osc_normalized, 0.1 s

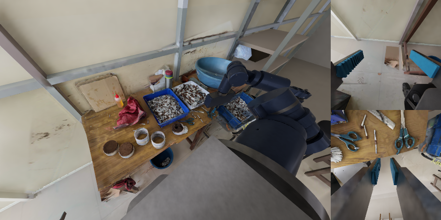R 302 -583 112, 0 0 -100, -31 -95 0, 19. L 414 424 -108, 72 -1 -69, 0 -100 1, 92. Base. Head -38 50. Camera 139 -50 656, 51 -41 -76, -62 -78 1

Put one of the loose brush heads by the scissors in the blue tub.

[0.017, 0.002, -0.019, 0.003, 0.005, -0.040, 0.59, 0.000, 0.000, 0.000, 0.000, 0.000, 0.000, -0.99, 0.000, 0.000, 0.000, 0.000, 0.000]
